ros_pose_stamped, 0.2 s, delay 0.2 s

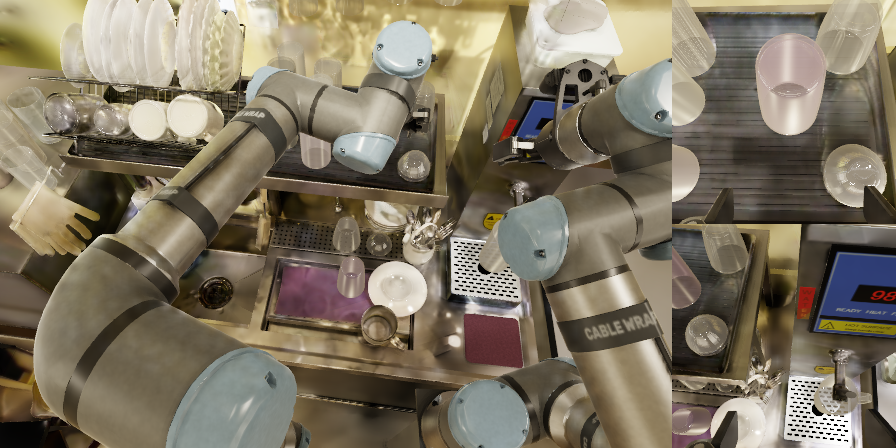R 376 -306 552, 49 0 -87, 0 -100 0, 88. L 509 -80 477, 42 -4 -91, -10 -99 0, 88. Camera -100 5 1090, 53 1 -85, 4 -100 1
right_pose: {position: {x: 0.3760, y: -0.3060, z: 0.5519}, orientation: {x: -0.967, y: -0.002, z: -0.254, w: 0.001}}
right_gripper: {position: 0.0876}
left_pose: {position: {x: 0.5086, y: -0.0800, z: 0.4768}, orientation: {x: 0.975, y: -0.050, z: 0.217, w: 0.010}}
left_gripper: {position: 0.0876}

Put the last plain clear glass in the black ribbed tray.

left_pose: {position: {x: 0.3488, y: -0.0466, z: 0.4198}, orientation: {x: 0.975, y: -0.050, z: 0.217, w: 0.010}}
left_gripper: {position: 0.0875}
